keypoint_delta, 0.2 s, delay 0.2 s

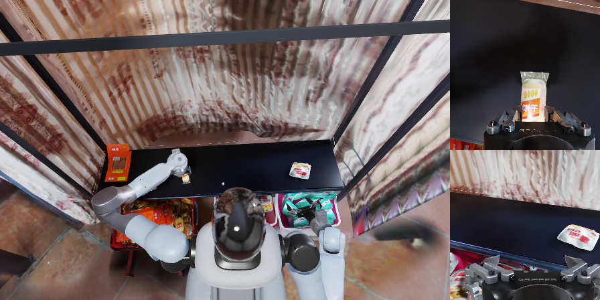R 331 1240 449, -27 58 77, 95 2 31, 103. L -261 1345 644, -3 97 23, 97 -2 23, 34. Camera 1424, -2 86 52, 100 2 0

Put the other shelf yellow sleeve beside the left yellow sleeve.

L386507495498499502509497519
